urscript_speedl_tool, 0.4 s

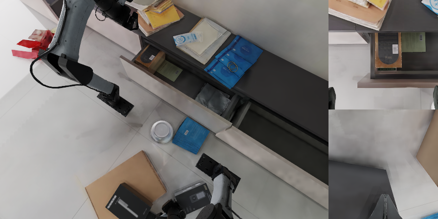R 53 905 -208, 8 95 29, -67 -16 73, 0. L -158 498 561, 27 88 39, 83 0 -56, 98. Camera 959, 0 95 31, 100 0 0

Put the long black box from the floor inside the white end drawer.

speedl(in_tool([0.015, -0.006, -0.091, 0.05, 0.03, 0.26]), a=5) # right
rq_move(213) # right
speedl(in_tool([0.000, 0.000, 0.000, 0.00, 0.00, 0.00]), a=5) # left
rq_move(0) # left
